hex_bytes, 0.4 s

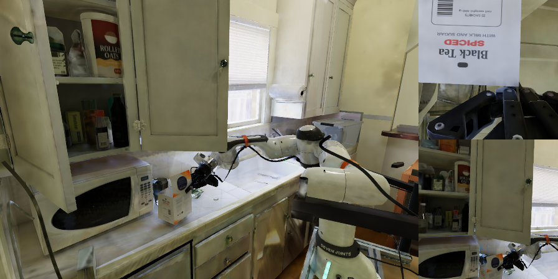R -106 478 947, -54 36 -76, 82 1 -57, 3. Camera 632, 0 24 97, 100 0 0

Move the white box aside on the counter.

81D8128BC834801812FEF
